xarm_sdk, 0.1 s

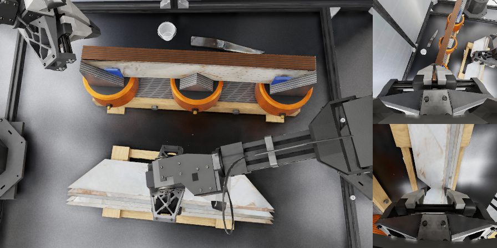R -71 21 40, -3 2 -100, -99 10 3, 55. L 197 149 265, 24 -62 -75, -96 -27 -8, 0. Camera -129 -23 805, 26 1 -97, -1 -100 -1
right.set_servo_cartesian([-71.1, 21.5, 39.9, 178.1, 0.8, -96.0])
right.set_gripper_position(716)
left.set_servo_cartesian([196.6, 148.8, 264.8, -173.6, -40.9, -78.7])
left.set_gripper_position(0)

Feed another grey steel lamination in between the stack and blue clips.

right.set_servo_cartesian([-71.7, 20.5, 37.7, 178.0, 0.6, -96.4])
right.set_gripper_position(385)
left.set_servo_cartesian([196.6, 148.8, 264.7, -173.6, -40.9, -78.7])
